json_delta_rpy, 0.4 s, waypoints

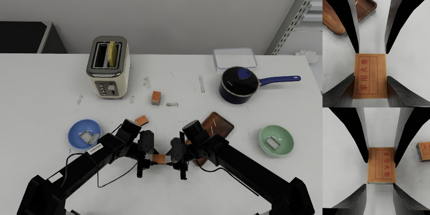R 244 -9 61, 1 65 -76, 100 -2 0, 32. L 246 41 61, -3 -69 -72, -100 2 2, 37. Camera -14 23 902, 50 0 -87, 0 -100 1

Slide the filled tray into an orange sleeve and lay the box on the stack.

{"right": {"position": {"x": 5.7, "y": -48.3, "z": 17.7}, "rotation": {"roll": -2.8, "pitch": 0.3, "yaw": -4.1}, "grip": 0.35}, "left": {"position": {"x": 34.4, "y": 11.5, "z": 9.8}, "rotation": {"roll": 0.1, "pitch": -0.2, "yaw": 12.7}, "grip": 0.39}}
